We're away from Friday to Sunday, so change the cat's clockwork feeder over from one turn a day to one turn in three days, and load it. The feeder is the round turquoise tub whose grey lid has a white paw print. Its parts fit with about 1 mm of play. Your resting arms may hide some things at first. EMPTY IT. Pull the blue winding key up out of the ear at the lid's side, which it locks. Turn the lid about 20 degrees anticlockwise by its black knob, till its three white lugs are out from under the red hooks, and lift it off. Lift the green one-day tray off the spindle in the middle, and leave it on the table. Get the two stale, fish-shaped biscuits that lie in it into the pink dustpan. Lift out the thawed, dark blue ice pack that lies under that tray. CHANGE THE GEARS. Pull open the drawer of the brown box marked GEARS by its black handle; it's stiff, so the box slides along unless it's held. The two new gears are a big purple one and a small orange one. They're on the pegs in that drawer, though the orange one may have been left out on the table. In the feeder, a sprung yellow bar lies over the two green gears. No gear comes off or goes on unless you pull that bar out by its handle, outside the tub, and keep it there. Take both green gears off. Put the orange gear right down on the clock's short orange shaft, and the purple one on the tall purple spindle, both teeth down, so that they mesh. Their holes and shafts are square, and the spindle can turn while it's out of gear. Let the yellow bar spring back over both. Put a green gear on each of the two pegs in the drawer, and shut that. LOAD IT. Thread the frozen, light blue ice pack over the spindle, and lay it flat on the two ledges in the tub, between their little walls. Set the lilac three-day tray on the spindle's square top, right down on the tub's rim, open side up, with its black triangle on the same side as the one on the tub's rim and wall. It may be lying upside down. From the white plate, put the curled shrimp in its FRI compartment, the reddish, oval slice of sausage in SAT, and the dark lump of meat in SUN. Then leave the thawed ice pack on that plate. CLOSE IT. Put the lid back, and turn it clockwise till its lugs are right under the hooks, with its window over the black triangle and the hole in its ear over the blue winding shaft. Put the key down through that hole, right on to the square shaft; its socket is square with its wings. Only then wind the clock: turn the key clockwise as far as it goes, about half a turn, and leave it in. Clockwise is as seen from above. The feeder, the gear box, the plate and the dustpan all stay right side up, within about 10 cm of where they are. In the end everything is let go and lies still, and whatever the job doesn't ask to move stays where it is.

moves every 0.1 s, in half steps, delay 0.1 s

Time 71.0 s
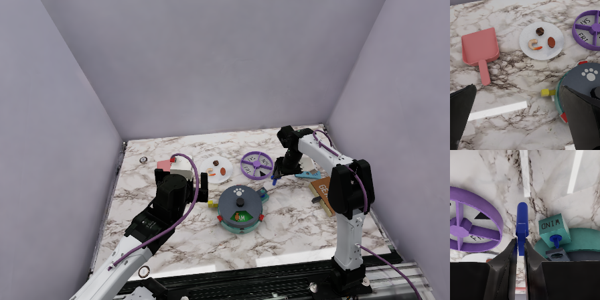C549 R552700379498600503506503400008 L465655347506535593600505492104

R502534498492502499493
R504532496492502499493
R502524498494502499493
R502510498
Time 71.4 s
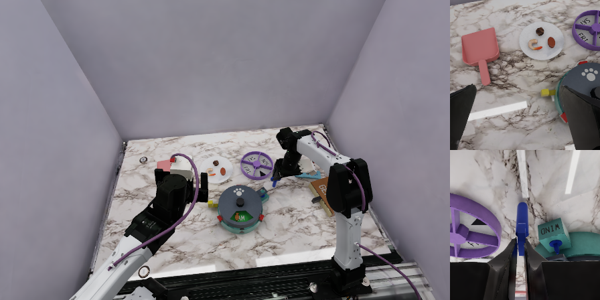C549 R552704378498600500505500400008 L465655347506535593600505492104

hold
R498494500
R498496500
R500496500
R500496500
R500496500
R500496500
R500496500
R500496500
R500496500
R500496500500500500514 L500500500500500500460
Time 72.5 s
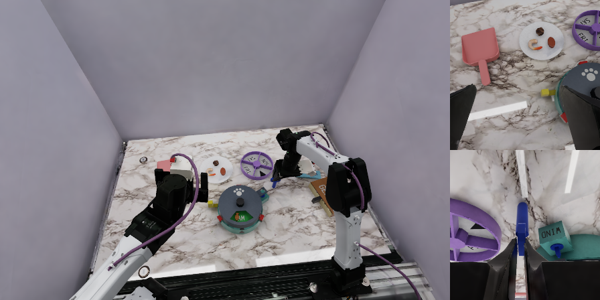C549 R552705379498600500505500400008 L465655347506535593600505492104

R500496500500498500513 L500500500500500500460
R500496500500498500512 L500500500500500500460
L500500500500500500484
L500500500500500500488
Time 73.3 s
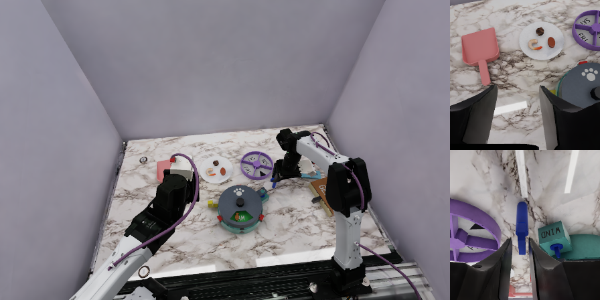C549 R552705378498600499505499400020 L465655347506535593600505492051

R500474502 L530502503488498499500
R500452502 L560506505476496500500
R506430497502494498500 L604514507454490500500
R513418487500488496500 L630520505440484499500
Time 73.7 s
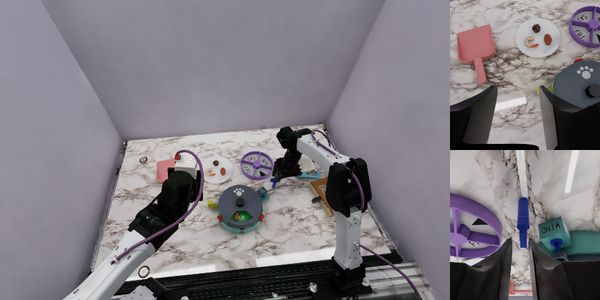C549 R552701379498600500505500400020 L471655348507541591599504490051

R544404458501464488500 L635550499422478499500
R571386438502442480500 L625572488414474501500
R602390414508420473500 L604598477412472501500
R620398406513404467500 L595618466412476501500
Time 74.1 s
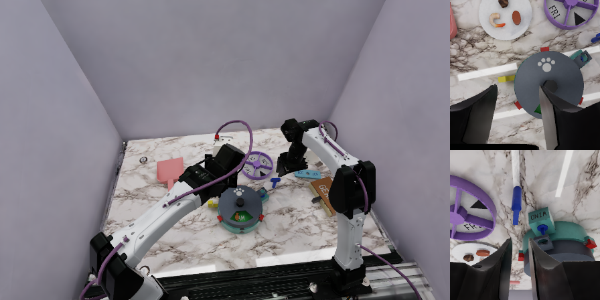C549 R557689375500600501520501402020 L497660355504568573600500494051

R627426398517394463500 L568628454424482502500
R631452397515388461500 L548622452436486501500
R630476405519386461500 L524598454456490500500
R629484419525384466500 L515570465472494498500
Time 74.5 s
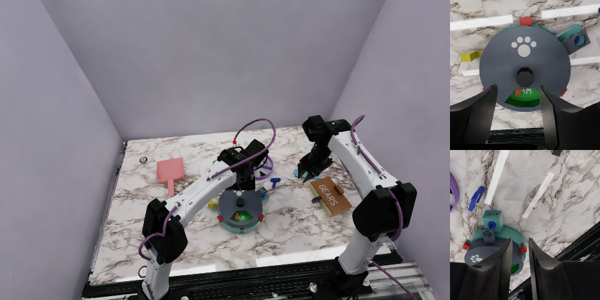C549 R574675358509599511561503421020 L509680353498589545600501503051

R629490426533384471500 L510536479486496497500
R628490432536384475500 L503522482492498497500
R611494447534396481500 L503512488
R590500461529406484500 L501508490
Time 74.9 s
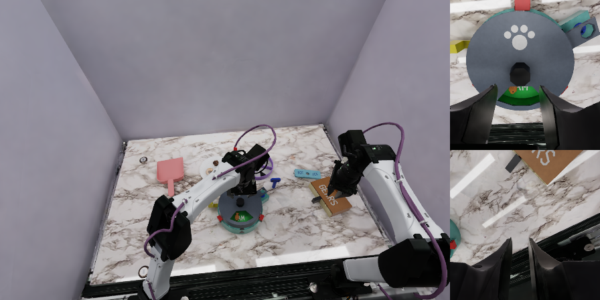C549 R594672341511595529591503458020 L510685351499592539600500504051

R549506492519430490500 L501504490
R519514514511448493500 L499504490
R500512528508466497500 L499504490
R496514530506478499500 L499502492
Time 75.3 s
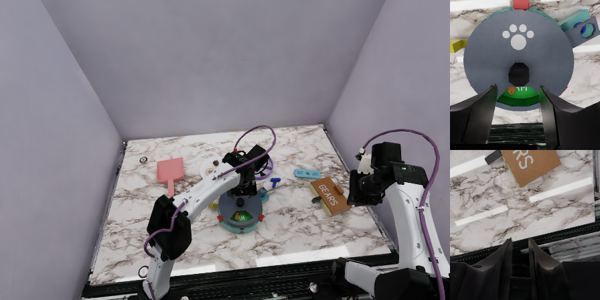C549 R604670335506592538599500485020 L511686350499593538600499505051

R496514526506488501500 L501498494
R496514524504492500500 L500496496
R498512522504496500500 L498496496
R499506516 L498496498
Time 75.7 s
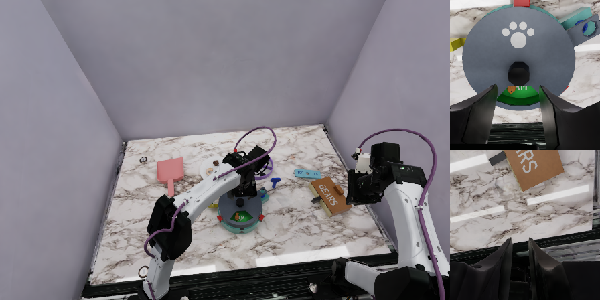C549 R604672337504592540600500491020 L511687350499593537600500505051

R499500510 L498496498
L498494498
L498494500
L498496498
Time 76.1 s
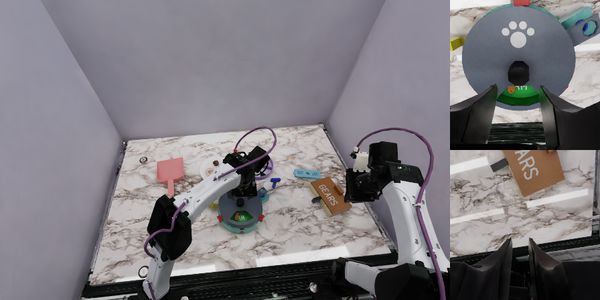C549 R604672339503591541600500492020 L511687350498593537600500505051

L498494498
L498496500
L498496500
L498496500
L500496500
L502508504
L501522506502498500500
L503534506
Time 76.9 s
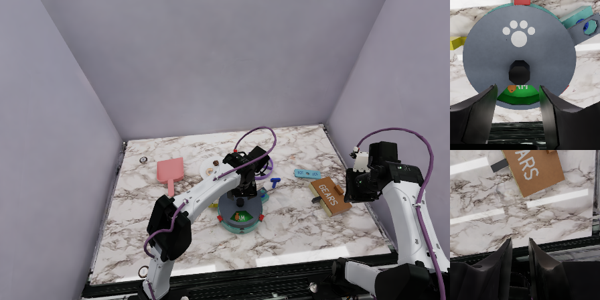C549 R604672339503591541600500492020 L511687349498593537600500505051

L503538508
L507534513
L509530515506498497500
L509528513504498496500
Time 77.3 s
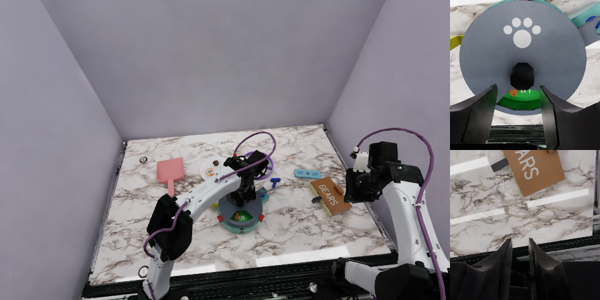C549 R603672338503591541600500492020 L510692349497594535600502505051

L507528513
L507518513
L507514513
L507508511
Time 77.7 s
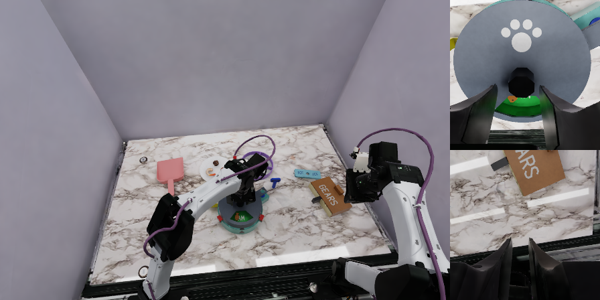C549 R603672338503591541600500492020 L510695349497593535600502505051

L507506511
L505506508
L505506508
L503506508
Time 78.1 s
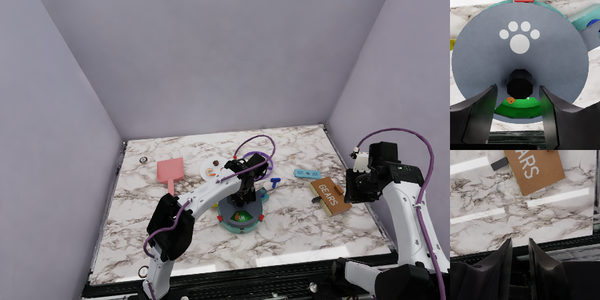C549 R603672338503591541600500492020 L510695349498593536600501505051

L501506506
L500504504
L498504504
L498504502
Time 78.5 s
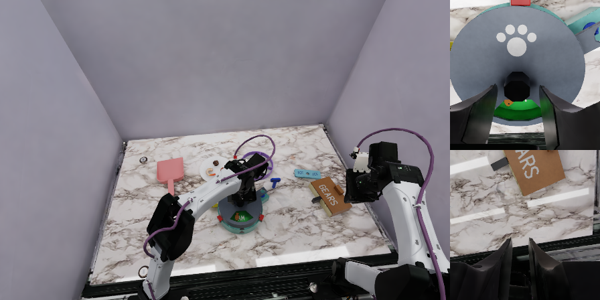C549 R603672338503591541600500492020 L511696350499593537600499506051

L496504502
L496504500
L496504500
L496504500
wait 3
L498502502500498502466
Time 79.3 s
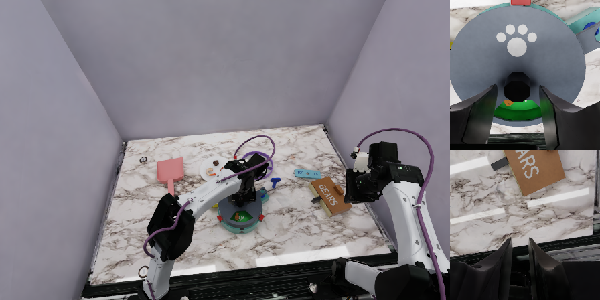C549 R603672338503591541600500492020 L511696350498593537600499506051

L498502502500500502466
L500502502500500502475
L500502502500500502488
L500502500500500502487
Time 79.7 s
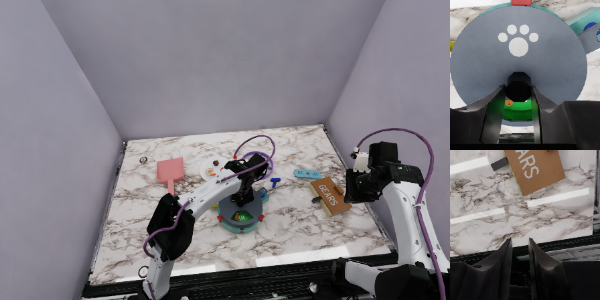C549 R603672338503591541600500492020 L511696350498593537600500506030

L500502502500500502487
hold
hold
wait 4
L498502500500488500490
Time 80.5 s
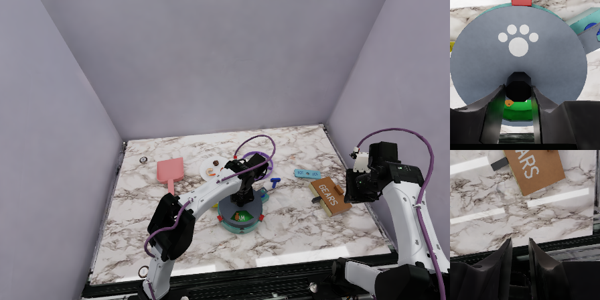C549 R603672338503591541600500492020 L511696350498593537600500506030

L498502500500474500490
L496502500500464500490
L494502499500456500490
L494502499500454500490
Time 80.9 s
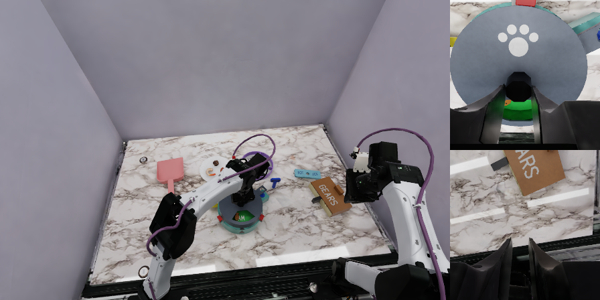C549 R603672338503591541600500492020 L511696350495593536599500515030

L494502499502452500490
L494494499502458500490
L496486500502464500490
L496472500502474500490
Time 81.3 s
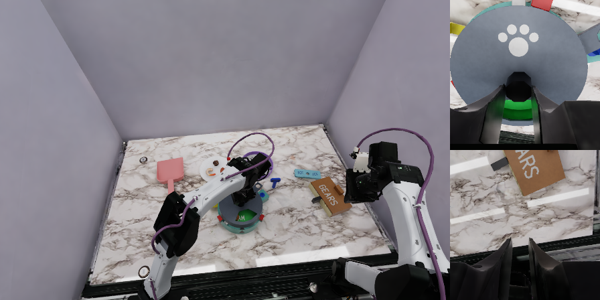C549 R603672338503591541600500492020 L511696350488593534594500533030

L496458498502484500490
L496446498504490500490
L496438498504496500490
L476432494504490498490
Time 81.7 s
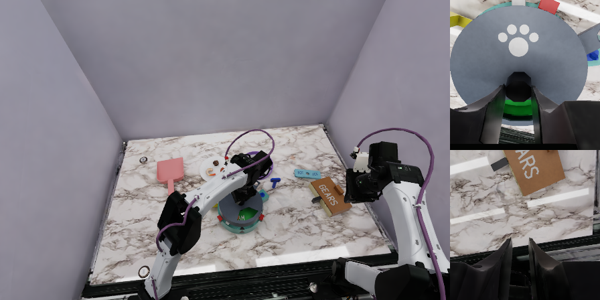C549 R603672338503591541600500492020 L510692350484593532591501541030

L457434486502486500490
L418436475502472500490
L386424466504464498490
L345420459506450497490
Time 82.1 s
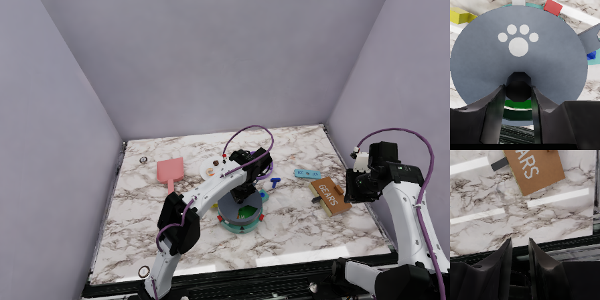C549 R603672338503591541600500492020 L507689349482593531589502546030

L323424455506440497490
L321444453506434497490
L327466451506432497490
L328488449504430498490
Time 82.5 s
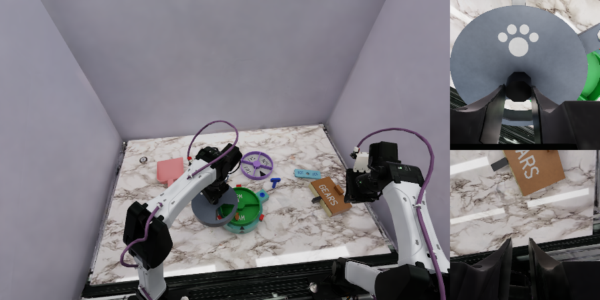C549 R603672338503591541600500492020 L482680344473593525572502569030

L326498447504428498490
L324506447506426499490
L324514449508424499490
L327528451508428499490
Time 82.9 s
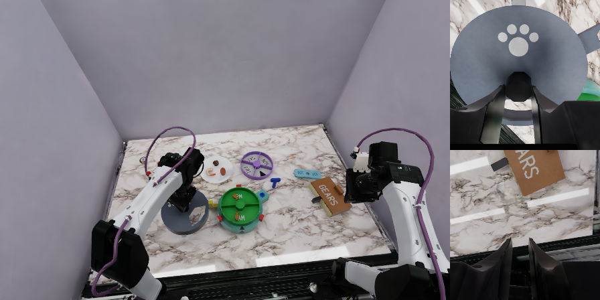C549 R603672338503591541600500492020 L454682336465593512541504591030

L331540456508430499490
L347560463510440501490
L360574468510448501490
L397576479510464501490
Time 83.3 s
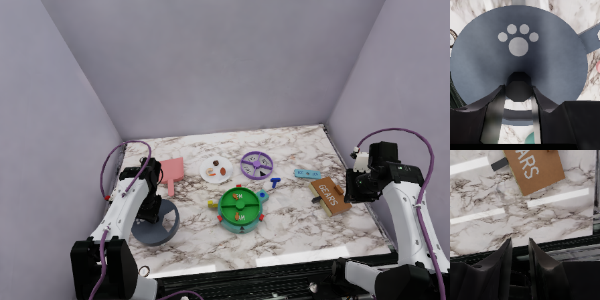C549 R603672338503591541600500492020 L427690328463593497501504600030

L424570492512478501490
L461556507512492501490
L483550513510502501490
L495546512506506501490
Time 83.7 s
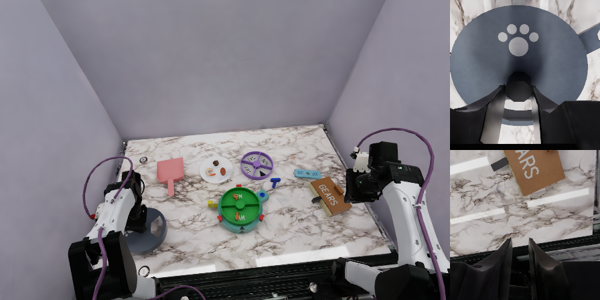C549 R603672338503591541600500492020 L415701325463593493485502599030

L498546506506504501490
L500532502
L500518500
L500504502
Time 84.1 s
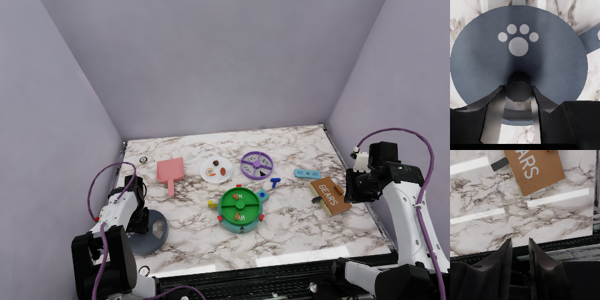C549 R603672338503591541600500492020 L415707326463593494486500599030

hold
L502502496
L502502494
L503500492
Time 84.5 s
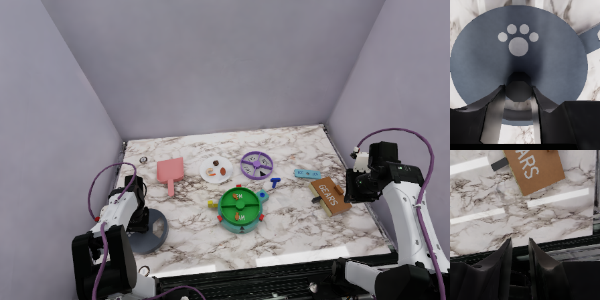C549 R603672338503591541600500492020 L414708327462593496486499599030

L503500492
L502502494
L502502494
hold
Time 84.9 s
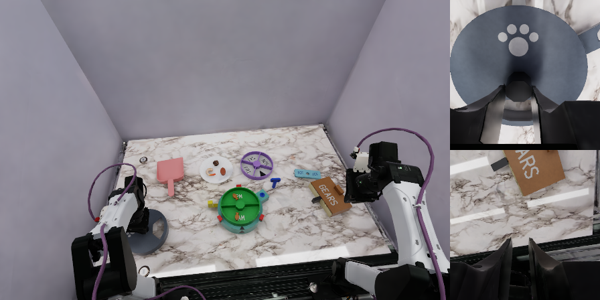C549 R603672338503591541600500492020 L415708327462593496487499599030

hold
L500500498498500498514
L500500498498500498513
L502500500498500498512
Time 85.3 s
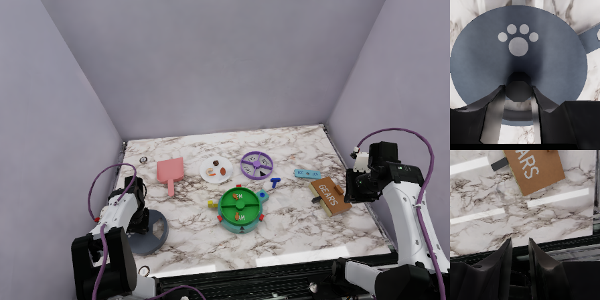C549 R603672338503591541600500492020 L414708326462593496487499599036

hold
hold
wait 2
L502478502
L502458502
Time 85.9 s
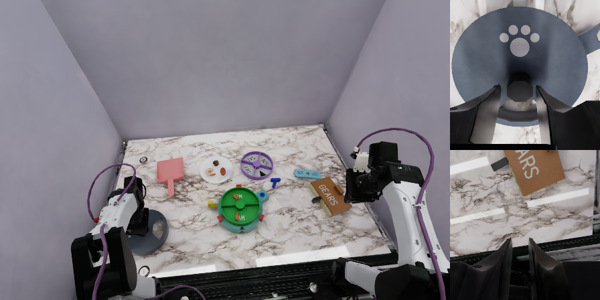C549 R603672338503591541600500492020 L414708326463593496487499599042

L507438507502504500500
L514426505502506500500
L552420506502524500500
L588416507502540500500
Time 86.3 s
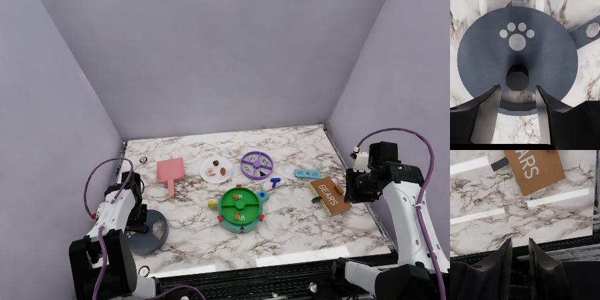C549 R603672338503591541600500492020 L415701327463593496488499599042

L635424513500564498500
L659430515500576498500
L671444514498586498500
L673454515498592498500
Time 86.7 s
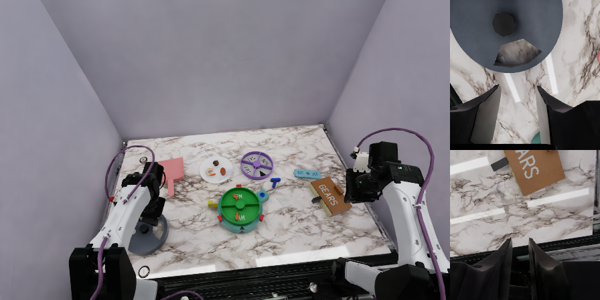C549 R603672338503591541600500492020 L435690330464593508520499598042

L673466517498596498500
L671478520496598500500
L673488524496598500500
L676492527498600500500
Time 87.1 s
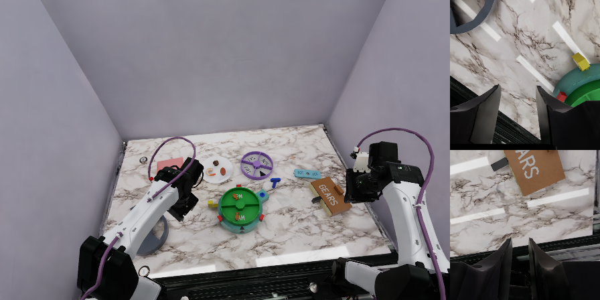C549 R603672338503591541600500492020 L462685333473593523565500576042

L682498531500600498500
L688502534502600496500
L676514533502588494500
L662522532502578494500
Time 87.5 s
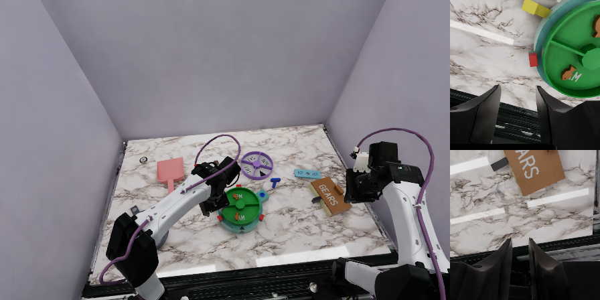C549 R603672338503591541600500492020 L488686336485594530593503536042

L616532524504556494500
L581538521505538492500
L547526514507522493500
L531512513507512493500
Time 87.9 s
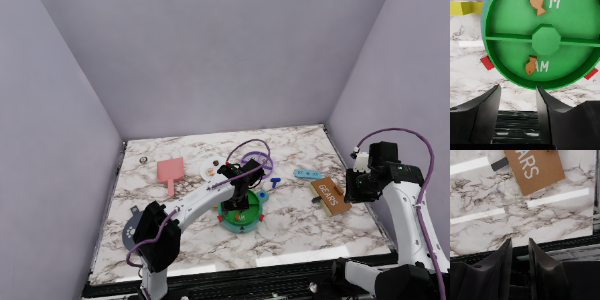C549 R603672338503591541600500492020 L504691338494595531599503510042

L523508508504506494500
L520508504502504496500
L518508502502504496500
L518506502502504496500
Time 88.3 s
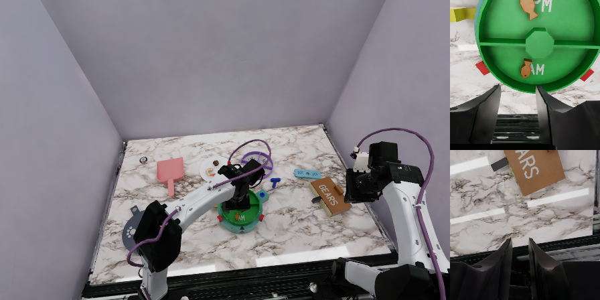C549 R603672338503591541600500492020 L505692339496595532600502508042

L516504501502504496500
L512504501
L506504501
hold
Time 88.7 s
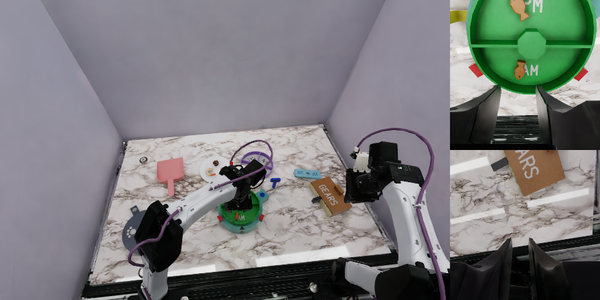C549 R603672338503591541600500492020 L507692339498594533600500506042

hold
hold
hold
hold
L500516502500500500490
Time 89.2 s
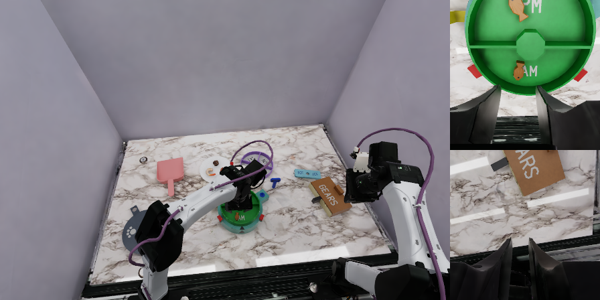C549 R603672338503591541600500492020 L507693340498594533600500506042

L500532502502502500490
L500542504502502500492
L501540506
L507530511
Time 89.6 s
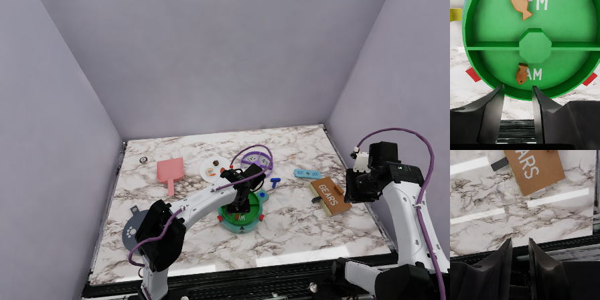C549 R603672338503591541600500492020 L506698339497595532600501505033

L509526511
L505526508
L503528506502498500500
L503518506
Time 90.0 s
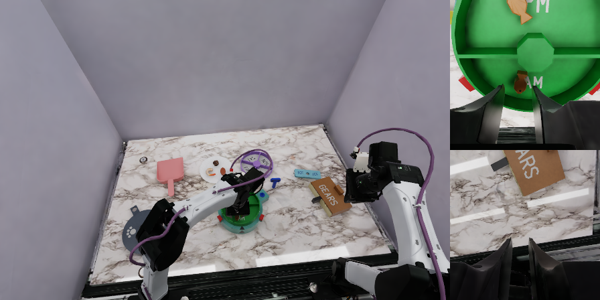C549 R603672338503591541600500492020 L507703339498594533600501505033

L503508506
L503500506
L502496504
L502496504
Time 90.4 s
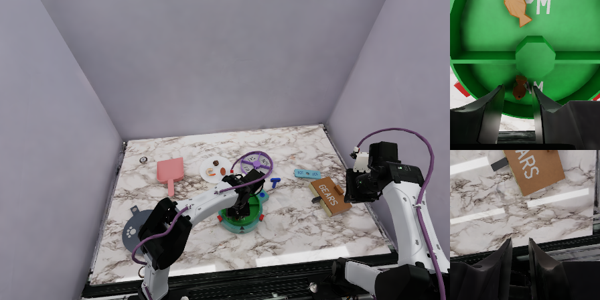C549 R603672338503591541600500492020 L507705339497595532600501505033

L502496504
L500498504
L500498504
L500498504
L500498504
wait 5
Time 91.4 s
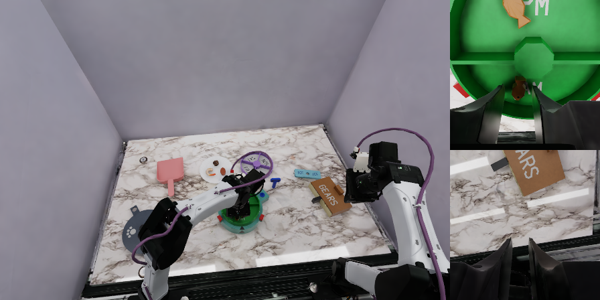C549 R603672338503591541600500492020 L507705339497594533600501505033

L500498502500500498467
L500498500500500498467
L500498500500500498478
L500498500500500500485
